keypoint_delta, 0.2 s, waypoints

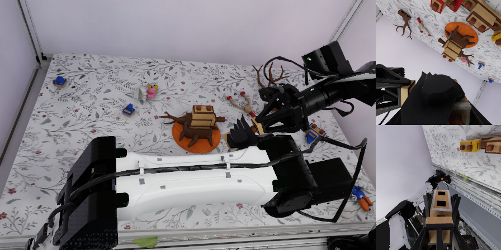R 236 425 373, -83 45 -32, 52 83 -19, 30. L 193 443 317, 0 53 85, -81 50 -31, 63. Camera 699, 12 77 63, 99 -15 0

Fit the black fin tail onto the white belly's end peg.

R502504501505510501492489503 L496505499502493503484512496
